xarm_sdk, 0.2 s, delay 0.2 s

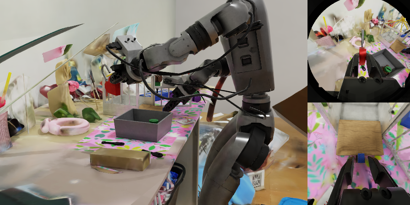R 230 -32 22, 69 -5 -73, -6 -100 1, 33. L 284 314 186, 77 -49 -42, -54 -84 0, 16. Camera -66 1226 368, 26 -94 -24, -96 -26 0
right.set_servo_cartesian([230.1, -32.4, 22.2, 179.3, -43.4, -3.1])
right.set_gripper_position(342)
left.set_servo_cartesian([283.9, 314.4, 185.8, -179.7, -65.0, -32.7])
left.set_gripper_position(166)

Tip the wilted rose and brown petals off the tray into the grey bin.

right.set_servo_cartesian([231.5, -33.3, 52.5, 180.2, -44.0, 2.9])
right.set_gripper_position(349)
left.set_servo_cartesian([283.9, 314.4, 185.7, -179.8, -65.0, -32.6])
left.set_gripper_position(0)
